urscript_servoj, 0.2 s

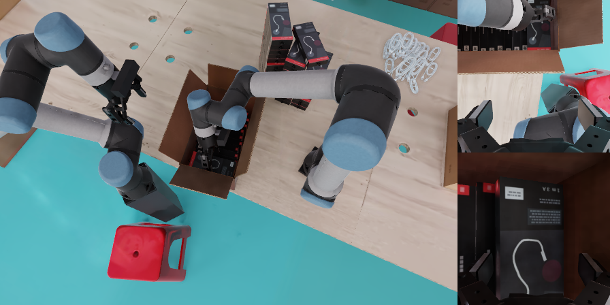R joints -171 -82 116 -104 -70 -198, 25 55 127, -46 -8 -89, -86 31 41, 84. L joints -209 -144 108 -69 -93 13, 104 255 436, -8 -25 -97, -94 34 -1, 85. Camera -308 15 1122, 35 -2 -94, -8 -100 -1
servoj([-2.9797, -1.4336, 2.0240, -1.8196, -1.2205, -3.4582]) # right
rq_move(2) # right
servoj([-3.6538, -2.5136, 1.8835, -1.1960, -1.6248, 0.2219]) # left
rq_move(0) # left

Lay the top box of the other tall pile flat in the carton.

servoj([-2.9874, -1.4438, 2.0173, -1.8005, -1.2226, -3.4638]) # right
rq_move(1) # right
